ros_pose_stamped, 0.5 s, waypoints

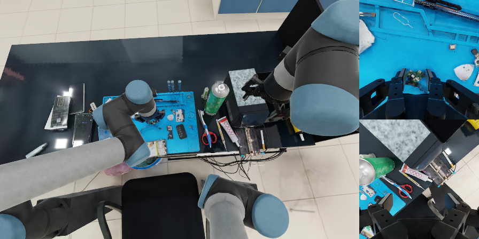R 320 -398 289, -4 0 -100, -67 -74 3, 85. L 386 -26 20, -1 0 -100, 12 -99 0, 32. Camera 138 -138 755, 31 -2 -95, -7 -100 0
right_pose: {position: {x: 0.3197, y: -0.3984, z: 0.2895}, orientation: {x: 0.932, y: -0.361, z: -0.017, w: 0.007}}
right_gripper: {position: 0.0849}
left_pose: {position: {x: 0.3863, y: -0.0262, z: 0.0196}, orientation: {x: -0.998, y: -0.060, z: 0.003, w: 0.001}}
left_gripper: {position: 0.0322}

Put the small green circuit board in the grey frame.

left_pose: {position: {x: 0.3872, y: -0.0267, z: 0.0471}, orientation: {x: -0.998, y: -0.061, z: 0.002, w: -0.001}}
left_gripper: {position: 0.0000}
